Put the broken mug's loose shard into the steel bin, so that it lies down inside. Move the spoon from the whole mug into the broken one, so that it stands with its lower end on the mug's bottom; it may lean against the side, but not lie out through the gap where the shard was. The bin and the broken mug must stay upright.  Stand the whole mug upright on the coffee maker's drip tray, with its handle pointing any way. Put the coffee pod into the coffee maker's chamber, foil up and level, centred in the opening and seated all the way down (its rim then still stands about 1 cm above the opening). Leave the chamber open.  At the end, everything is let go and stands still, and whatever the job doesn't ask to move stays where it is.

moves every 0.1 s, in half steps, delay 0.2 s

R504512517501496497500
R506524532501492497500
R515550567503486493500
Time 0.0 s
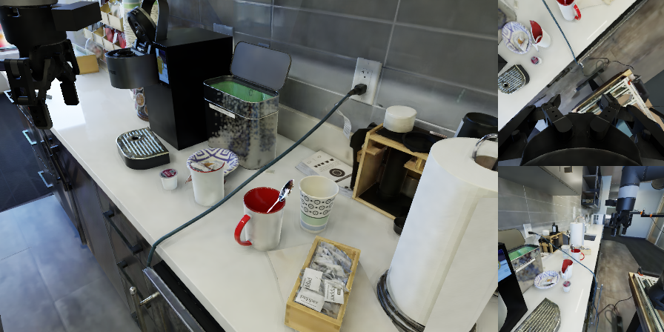C532 R425557369498600500500500400085

R520572594503478491500
R526596624503472486500
R530612645504466483500
R531622658505464482500
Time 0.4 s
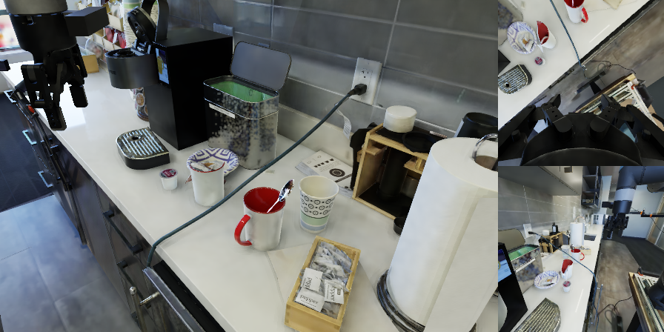C532 R427561375501600501505501400085

R531628666505462482500
R532632670505462482500
R530634671505462482500
R532640667504460481500
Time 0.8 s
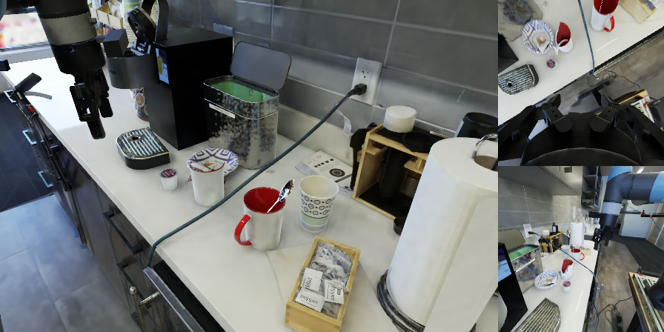C532 R432575394509600504520502402085

R535644661504460481500
R541656645504462483500
R549666630504466483500
R552668602503472486500
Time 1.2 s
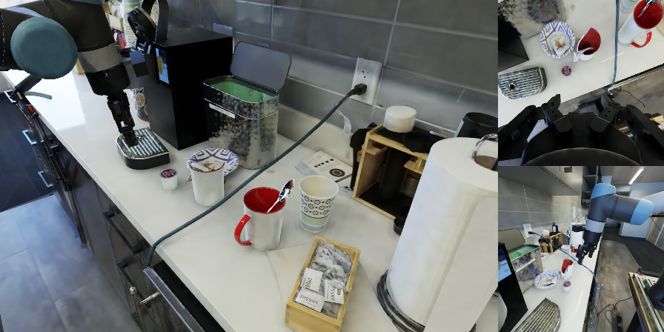C532 R437590414516598508536502407085

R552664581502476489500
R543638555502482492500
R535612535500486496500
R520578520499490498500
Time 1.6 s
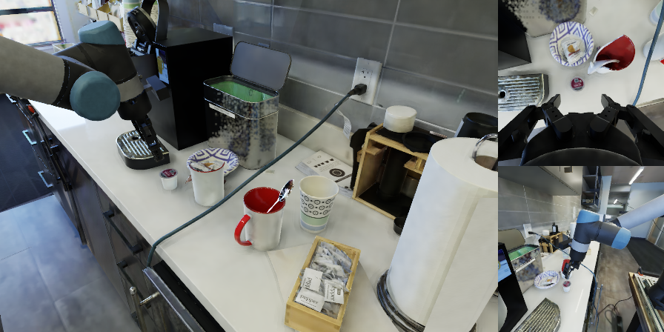C532 R444609428521597512547501412085

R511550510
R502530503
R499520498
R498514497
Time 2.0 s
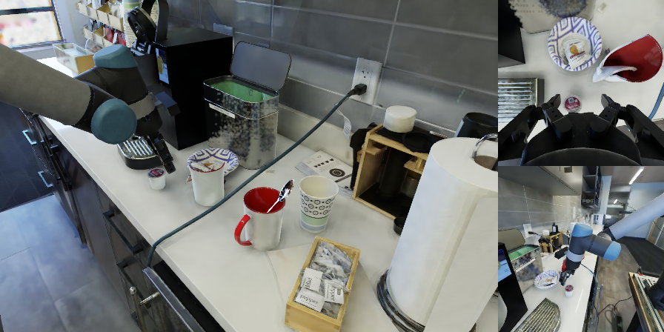C532 R447619432522597514551500414085

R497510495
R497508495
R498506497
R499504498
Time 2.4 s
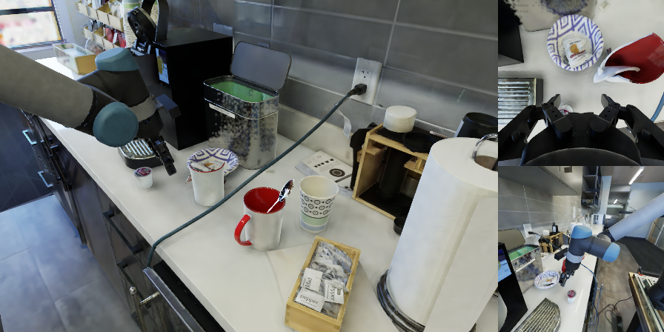C532 R447620432522597514552500415085

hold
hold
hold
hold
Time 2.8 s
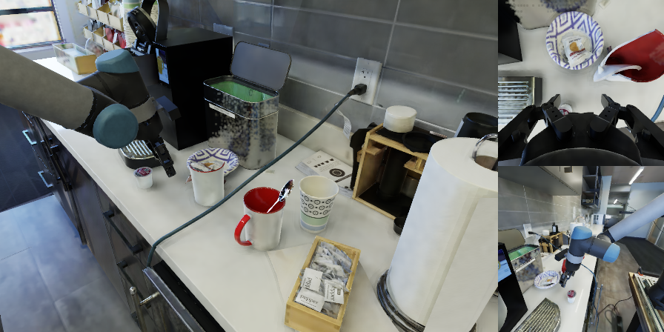C532 R447621432522597513552500415085

R481498503
R459498507
R427498512
R399496518
R399494518
R405494516
R434494512
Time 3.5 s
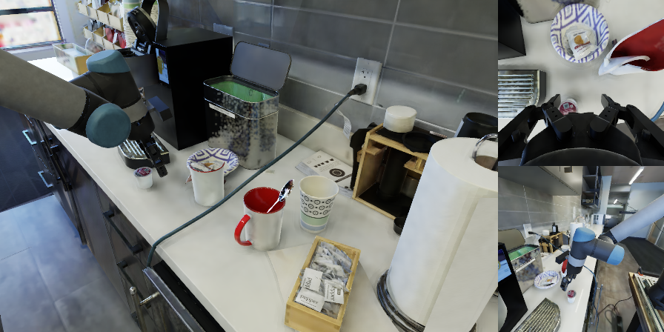C532 R440622433521597513552500414085

R458494508
R474494505
R486494504
R492494503
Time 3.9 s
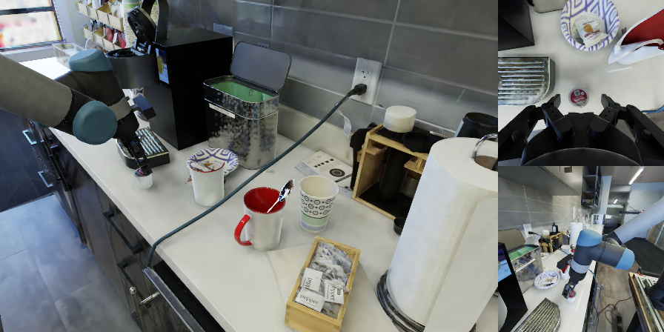C532 R431622434521597513552500414085

R497494502
R498494501
hold
hold
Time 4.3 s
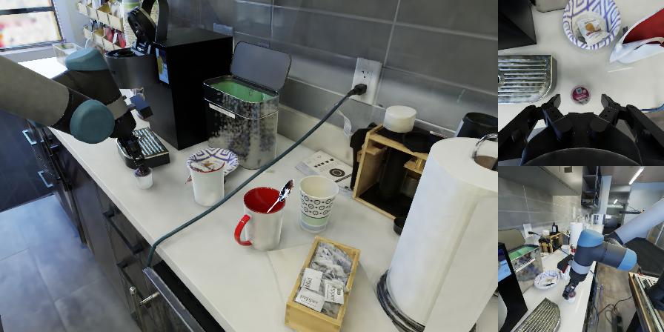C532 R430621434522597513552500414085

hold
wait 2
R503516501500500500491
R504530502500500500491
R504540502500500500485
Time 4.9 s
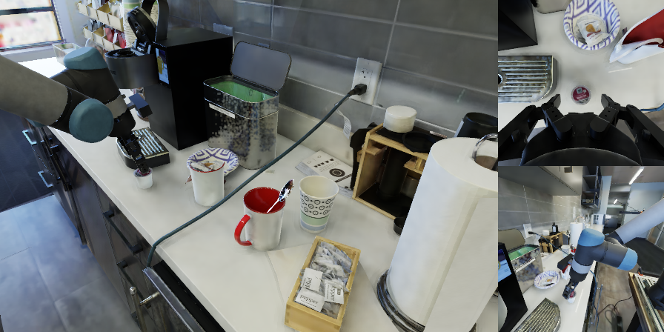C532 R430620435522597513552500415085

R505546504500500500485
R504538502500500500494
R503528501500500500494
R502518499500500500460
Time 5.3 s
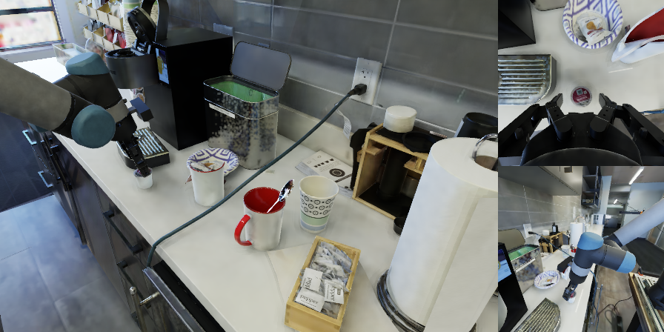C532 R430624435522597514552500415073

R502512499500500500460
R502510499498500501460
R502508499
R502506499498500501460
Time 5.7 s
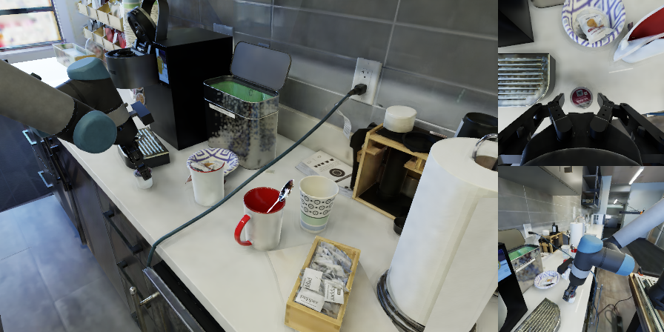C532 R430626435522596514552500415062

R501500497498502501460
R501500497498502501460
R501500497498502501460
hold
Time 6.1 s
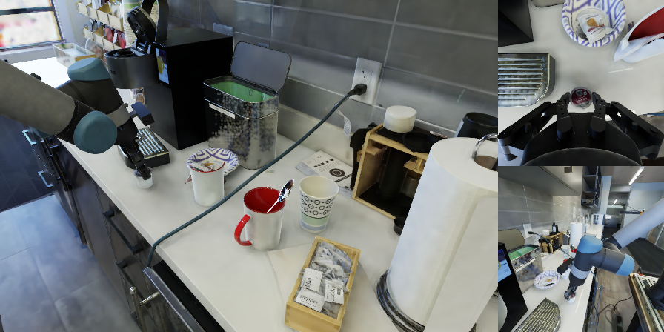C532 R430626435522597514552500415047

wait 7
R500478500
R500458500
R499414503
R498376508
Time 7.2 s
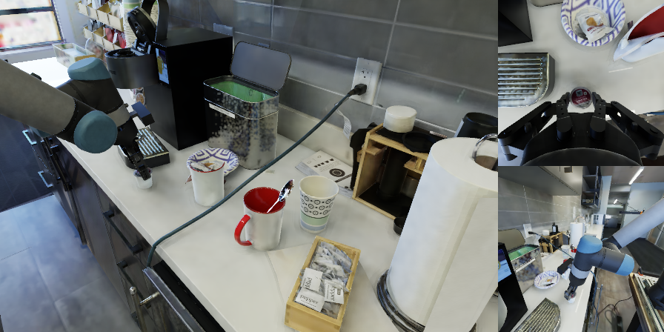C532 R430626435522597513551500414047

R494340520502492499490
R489314531502486499490
R482300545502478499490
R474294555502472499490
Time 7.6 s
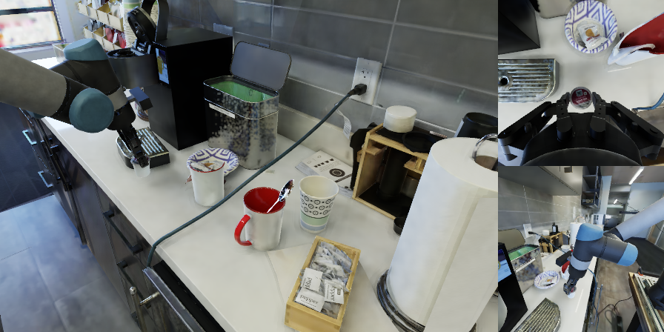C532 R430614436521597513552500415047

R468292564502468499490
R465292568502466499490
R462292574502466499490
R462292577502464499490
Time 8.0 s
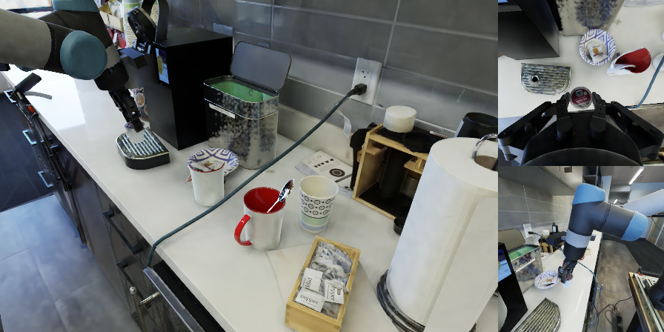C532 R428591442520597515561500420047

R452304591502466499490
R443314604502466499490
R430342624500474500490
R419366640500482500490
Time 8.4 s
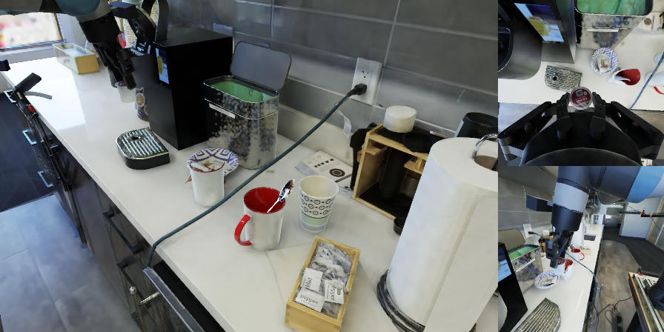C532 R424567451518597518571500430047

R414400644500490500490
R413426642
R426450617
R439466594
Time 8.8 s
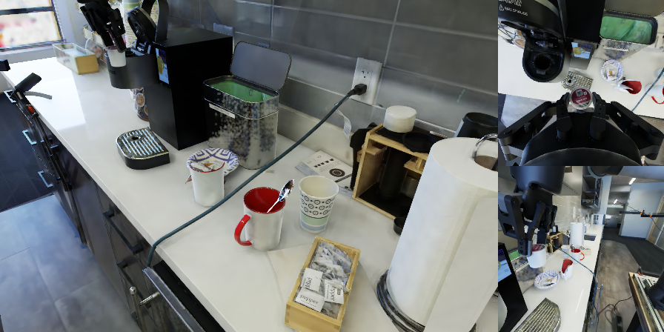C532 R415551467516597520577500436047

R459480562
R475488538
R485492521
R490494511
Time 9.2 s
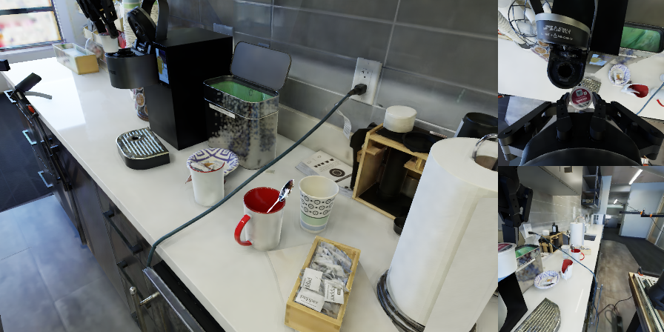C532 R408546479516597520578500437047

R494496506
R497496502
hold
hold
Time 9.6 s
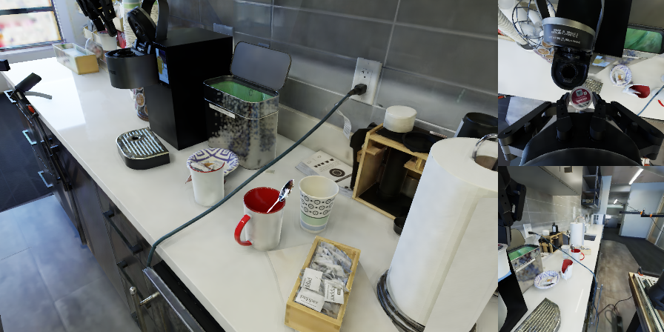C532 R407545481516597520578500437047

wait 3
R505500518
R508500538
R515500574
R520502604
R520508608
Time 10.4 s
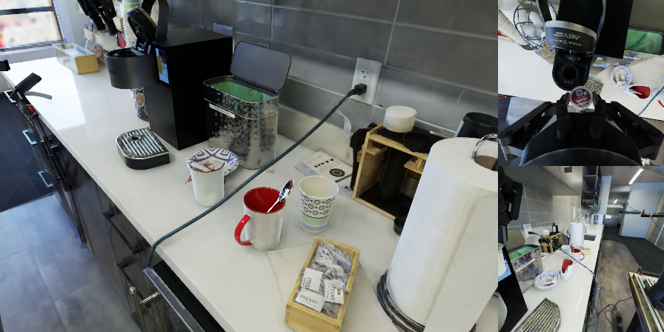C532 R407545483516597520578500437047

R520516604
R514532577
R509546551
R505554530
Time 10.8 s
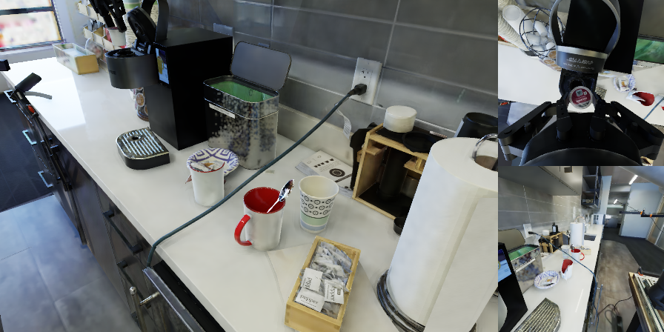C532 R409546495516597520578500437047

R502558518
R501560509
R500562504
R499558503
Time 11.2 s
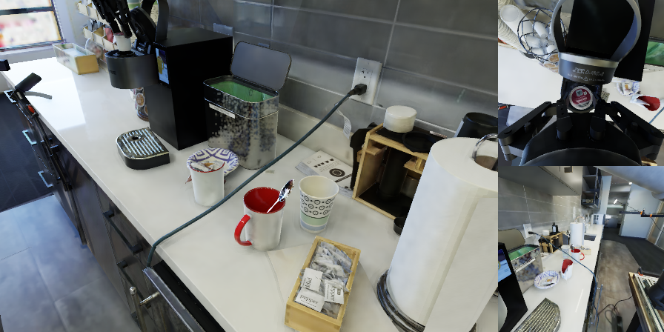C532 R410551500516597520578500437047

R498554501
R497538499
R497522499
R499510498502500499517
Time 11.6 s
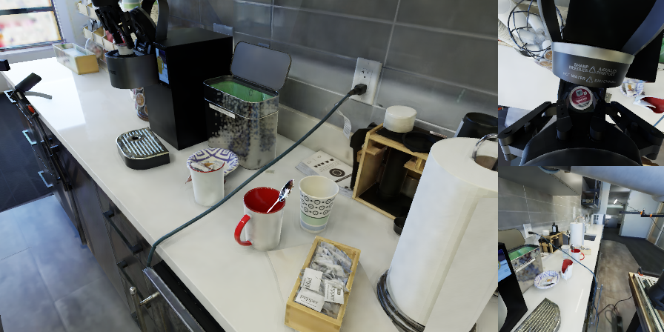C532 R410559500516597519578500437047

R499504498502500499517
R499500498502500499517
R499498498500500500517
R499498498500500500514
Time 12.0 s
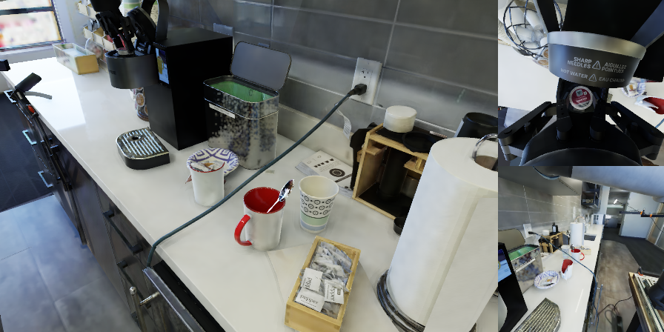C532 R410561500516597520578500437048

hold
hold
hold
hold
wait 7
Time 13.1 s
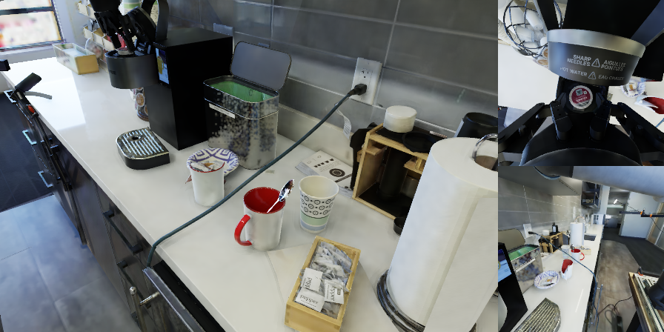C532 R410561500516597520578500437064

R498478494
R494458487
R493448452
R491446420
R498464372
R508486335
R535516315505522492500
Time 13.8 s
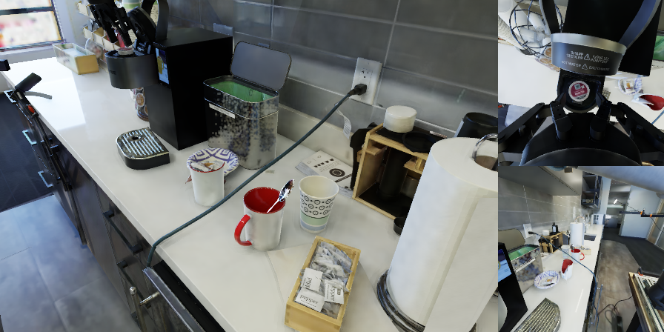C532 R409555495516597520578500437064

R557542305510546482500
R583566312514570474500
R602584319517586467500
R616596327518596465500
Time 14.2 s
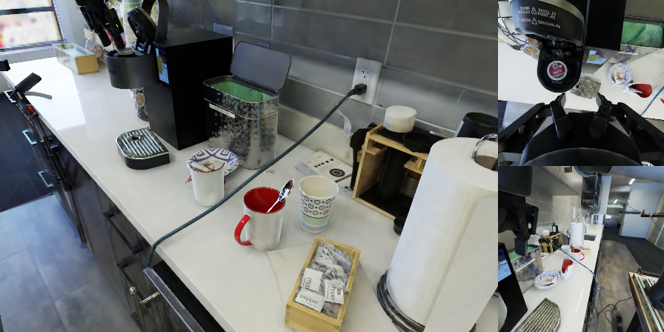C532 R412555475521596520573499431064

R624602331518602462500
R628608345518606462500
R632612357517610460500
R629616378506616470495
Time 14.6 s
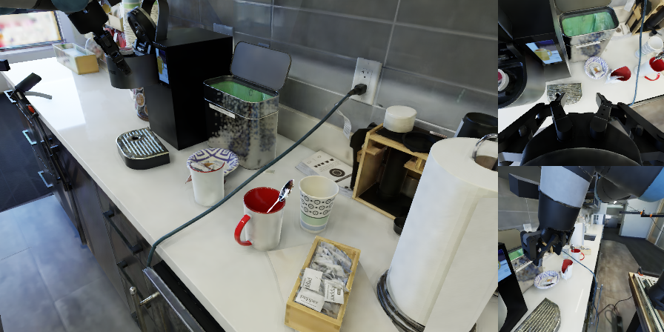C532 R425566455541590515541496409064

R626618397497622481495
R624624422488628493494
R622630442484632501490
R614628459482630505500
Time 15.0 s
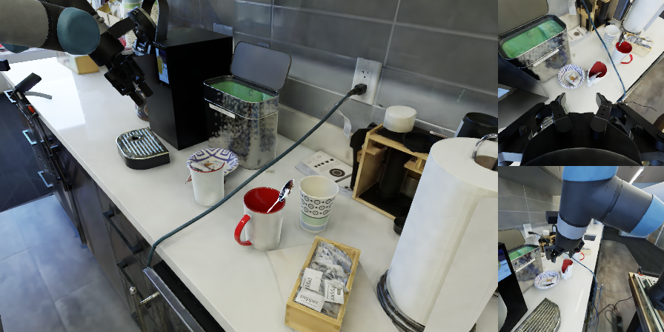C532 R440579440555584495494498400061

R605628467480628506500
R588622474482604505500
R572616479486580504500
R558622479489552502500
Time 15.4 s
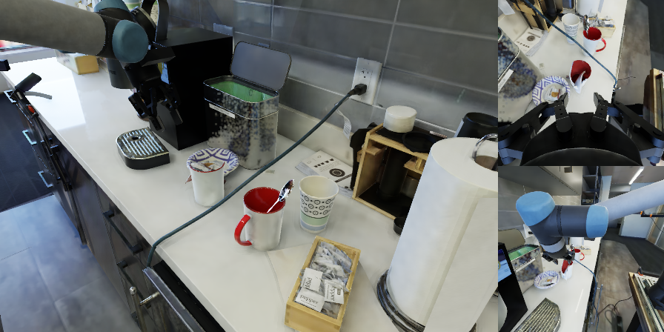C532 R454594434541583463444491418054

R549632480494530502500
R538622482496516500500
R530610483498508501500
R520580487
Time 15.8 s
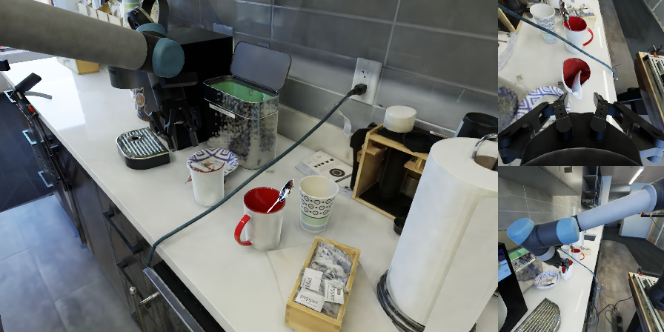C532 R461607432529581450424487436054

R512554490
R506534491
R505524492
R503518493
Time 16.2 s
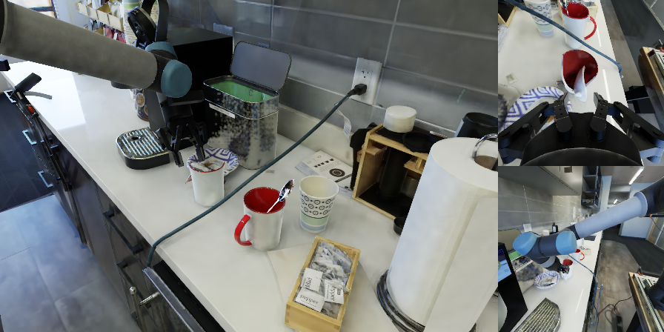C532 R464617431528581449423487438054

R501514494
R501508497
R501504497
hold
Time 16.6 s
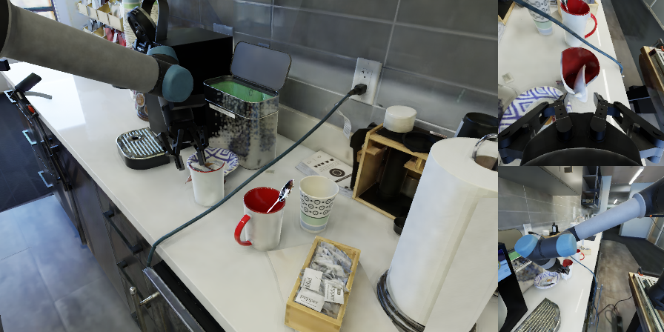C532 R464619431527581449423487438054

hold
hold
R498496501
R498496501
R498496501
R498496501
R498496501
R499496503
R499496503
R499496503
R501496502
R501496502
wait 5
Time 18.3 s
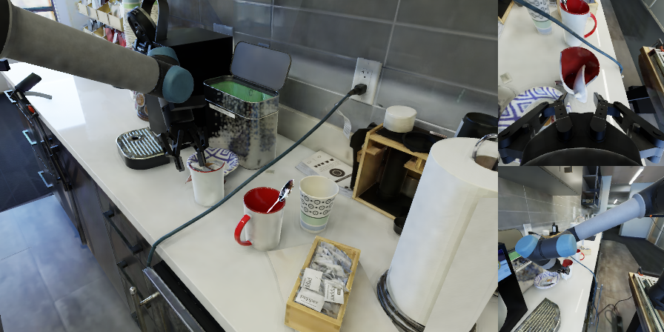C532 R464619430527581448423486438054

hold
R504514495500498500500
R506526491
R507536486500496500500
R509544480498494501500
R507538481
R506532484
R504524488498498501460
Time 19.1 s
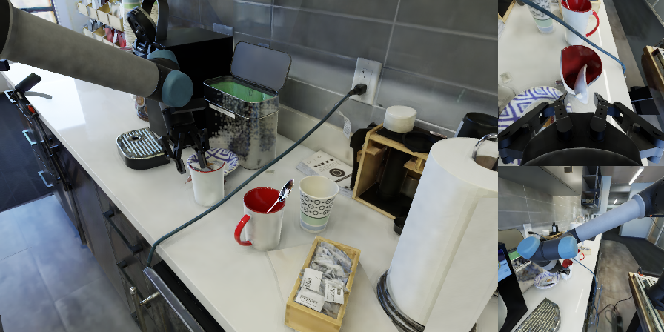C532 R465621430528582450424487437054

R501518490498500501460
R502516492498500501460
R500514493
R500512493498500501462
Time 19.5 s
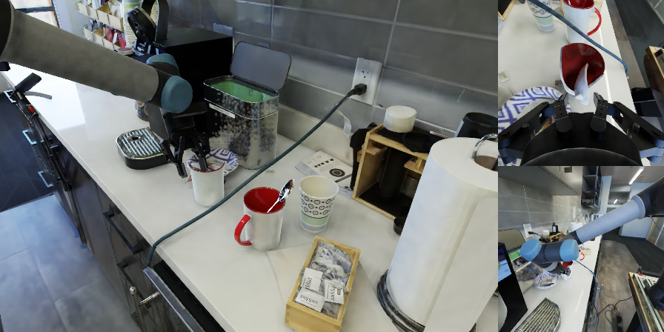C532 R465623429529582450425487435046

R500510493498500501469
R500508496498500501469
R498506497498500501469
R498506497
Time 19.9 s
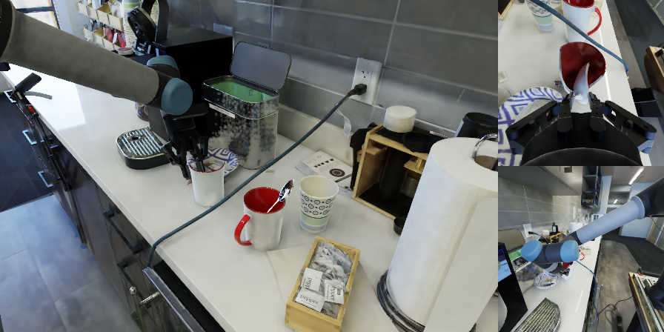C532 R466624429529581450425487435031

R498506497
R498506497
R497506499
R497504499
R497504499
R497504499
R497504499
R497504499
R497504499
R497504499
R497504499
R497492499
R497480499
R498452504
R497422507
R500382512502504492490
R504348514504508483490
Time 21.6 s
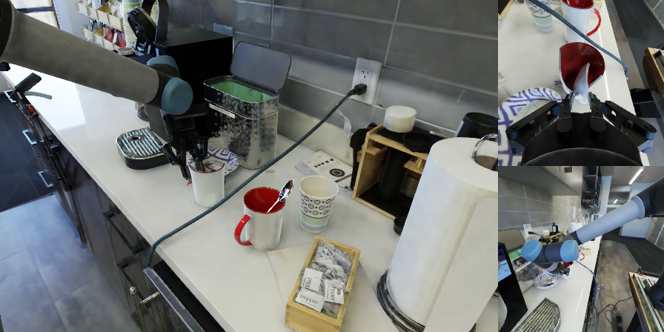C532 R466623428529581449425486436031

R507332522504512476490
R510322530504514469490
R510344537513516472490
R510368541522518476490
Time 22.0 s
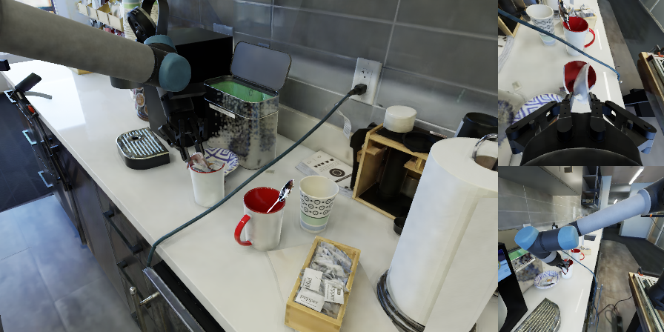C532 R466608429531580448422490438031

R510386553547528481490
R510396563570538486490
R513396579592546488490
R518394593605552489490
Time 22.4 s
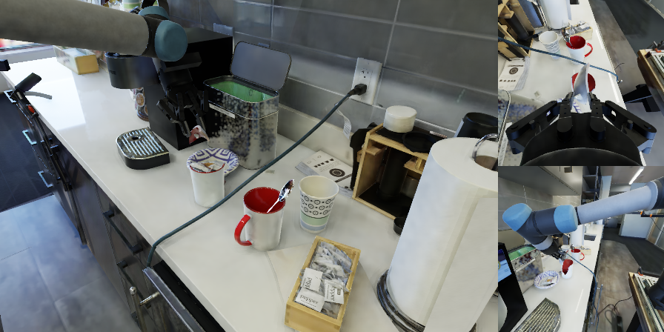C532 R468593434535581452417503444031

R521390606615556490490
R524388613619558489490
R526390617622558490490
R528392617622558490490
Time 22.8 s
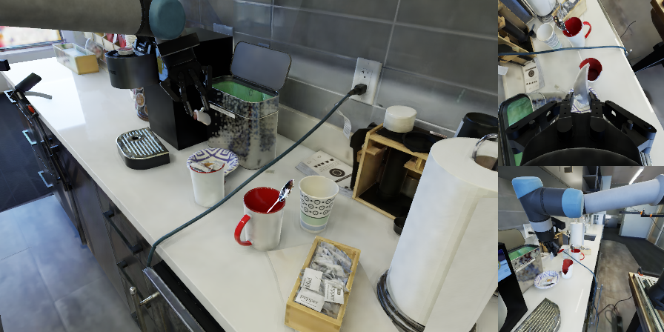C532 R470583444532593481408525469031

R531404606613554491490
R532416596603550493490
R536430589580544498490
R538442585560540501490
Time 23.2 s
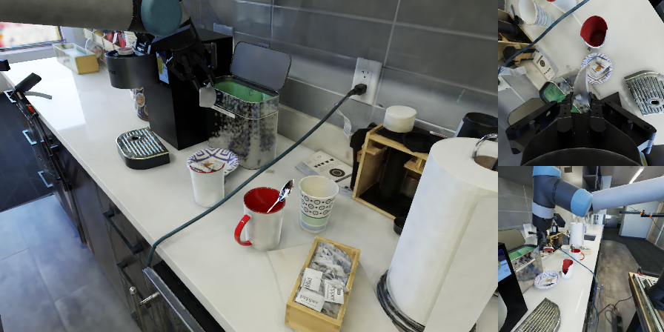C532 R474572458536591519407535507031

R551454593544542509490
R565464603536544515490
R564474595527540516490
R556480583521534515490
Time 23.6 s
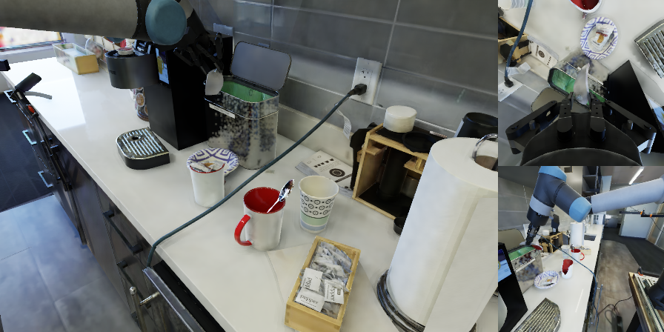C532 R479565469541583537411529534031

R538486559514522510490
R521490539509514506490
R508492523505506504490
R501494513
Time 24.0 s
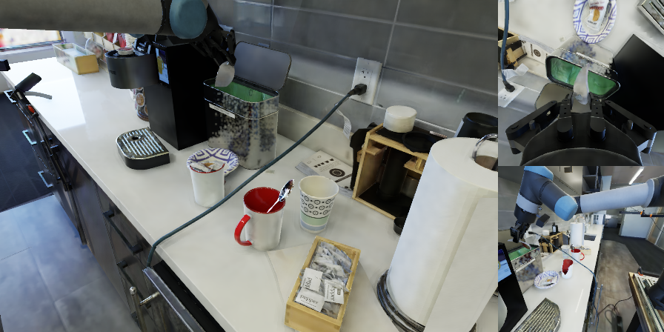C532 R486564478542582539415520549031

R497494509
R495494508
R496494505
R496494505
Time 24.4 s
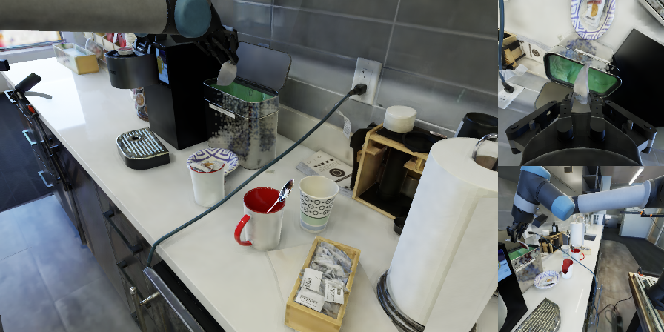C532 R487563480542582539416519551031

R497496502
hold
hold
hold
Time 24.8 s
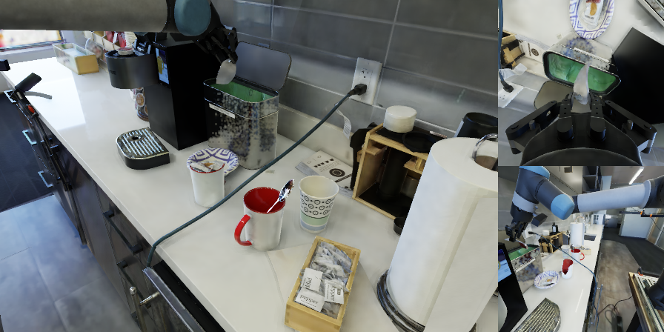C532 R487563481542582539416518551031

hold
R518506512498502501490
R535510528
R554530546494502506490
R568548561489502509490
R560582552485502514490
R547612539481500519490
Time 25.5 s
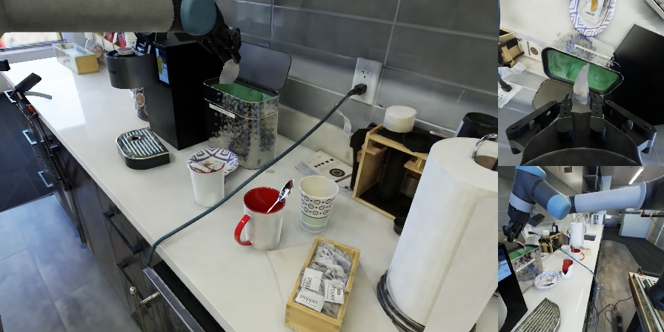C532 R490564484541583538416518551031

R527634523479500523490
R513648508478500524490
R507652503478500524490
R505652497479500523490
